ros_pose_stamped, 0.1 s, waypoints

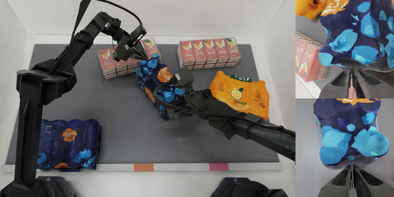R 312 -119 152, 45 21 -87, 43 -90 1, 0. L 499 0 150, -19 -70 -69, -38 70 -61, 0. Camera 5 -2 852, 42 -1 -91, 0 -100 1
right_pose: {position: {x: 0.3117, y: -0.1195, z: 0.1524}, orientation: {x: -0.942, y: -0.217, z: -0.252, w: 0.051}}
right_gripper: {position: 0.0000}
left_pose: {position: {x: 0.4989, y: 0.0005, z: 0.1501}, orientation: {x: 0.145, y: -0.907, z: 0.360, w: 0.161}}
left_gripper: {position: 0.0000}

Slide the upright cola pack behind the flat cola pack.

right_pose: {position: {x: 0.3057, y: -0.1165, z: 0.1575}, orientation: {x: -0.941, y: -0.221, z: -0.250, w: 0.052}}
left_pose: {position: {x: 0.4980, y: -0.0018, z: 0.1483}, orientation: {x: 0.148, y: -0.908, z: 0.356, w: 0.164}}
